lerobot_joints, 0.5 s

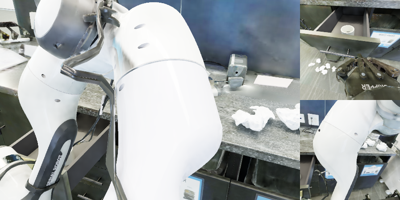R joints 37 56 40 -118 -117 110 -33, 265 540 -91, 75 16 -64, 20 -98 -1, 3. Camera -143 -21 571, 78 38 -49, 43 -90 0
{"j1.pos": 36.5, "j2.pos": 55.7, "j3.pos": 40.0, "j4.pos": -117.9, "j5.pos": -117.0, "j6.pos": 109.8, "j7.pos": -33.2, "grip.pos": 3}

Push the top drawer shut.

{"j1.pos": 36.1, "j2.pos": 55.3, "j3.pos": 40.2, "j4.pos": -118.6, "j5.pos": -117.1, "j6.pos": 109.7, "j7.pos": -33.4, "grip.pos": 2}
